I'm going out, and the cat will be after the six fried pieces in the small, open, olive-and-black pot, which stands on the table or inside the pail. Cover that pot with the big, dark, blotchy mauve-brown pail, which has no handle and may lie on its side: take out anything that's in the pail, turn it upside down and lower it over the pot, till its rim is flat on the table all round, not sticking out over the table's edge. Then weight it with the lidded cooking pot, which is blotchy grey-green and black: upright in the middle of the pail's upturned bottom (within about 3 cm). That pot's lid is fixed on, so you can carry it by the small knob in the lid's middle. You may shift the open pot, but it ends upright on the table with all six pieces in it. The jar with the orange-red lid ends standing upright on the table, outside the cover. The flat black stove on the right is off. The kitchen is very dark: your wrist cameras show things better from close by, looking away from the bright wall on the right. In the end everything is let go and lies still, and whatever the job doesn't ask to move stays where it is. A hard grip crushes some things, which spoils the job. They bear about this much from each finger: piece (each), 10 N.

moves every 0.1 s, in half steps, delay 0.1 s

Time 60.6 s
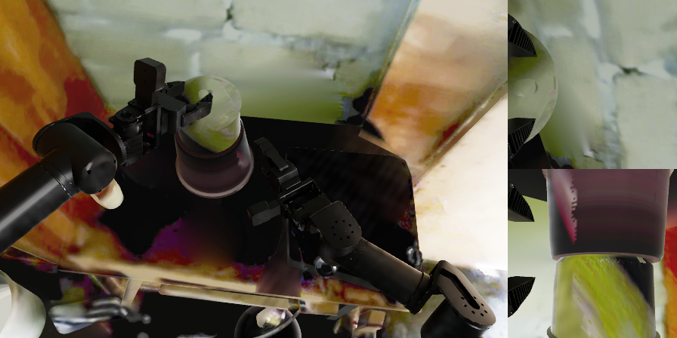C561 R504705376450519584490402516060e593683262 L470661386542541581588500453067e401625264

L493468491
L496478494
L498488498
L498496498
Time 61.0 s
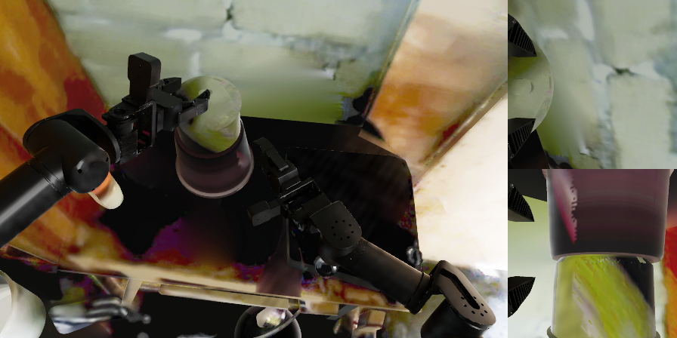C561 R504705376450519584490402516060e593683262 L469657385542541581588500453067e400623263

L498496498
hold
hold
hold
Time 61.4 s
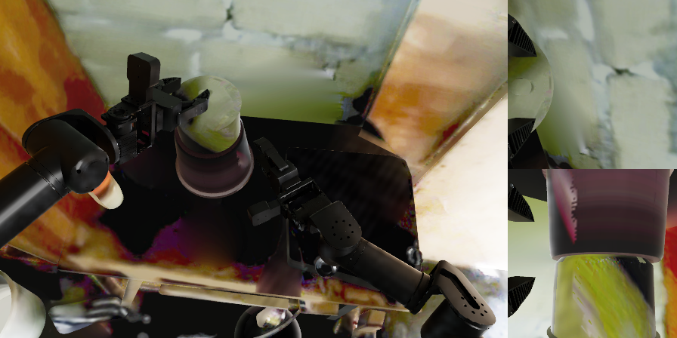C561 R504705376450519584490402516060e593683262 L469657385542541581589500454067e399623263

hold
hold
hold
hold
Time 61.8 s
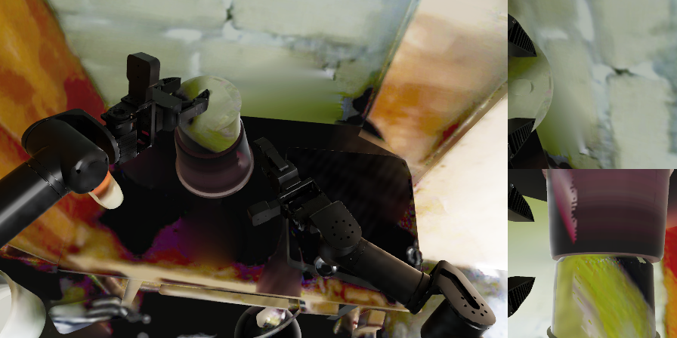C561 R504705376450519584490402516060e593683262 L469657385542541581589500454067e399623263

hold
hold
hold
hold
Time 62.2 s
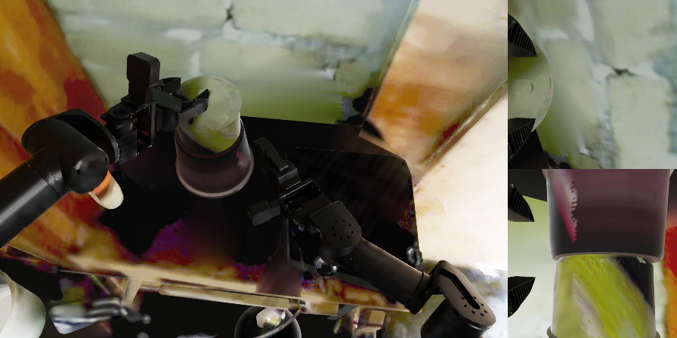C561 R504705376450519584490402516060e593683262 L469657385542541581589500454067e399623263

hold
hold
hold
hold
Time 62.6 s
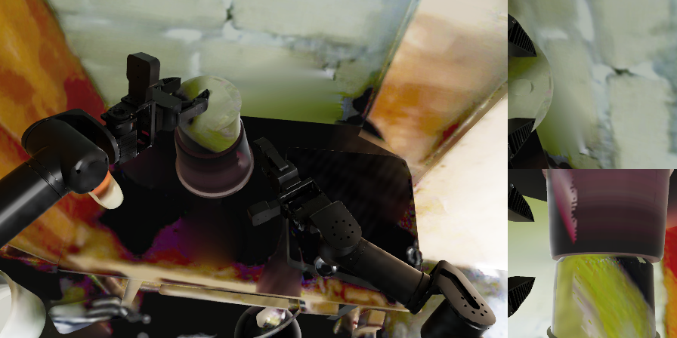C561 R504705376450519584490402516060e593683262 L469657385542541581589500454067e399623263

done
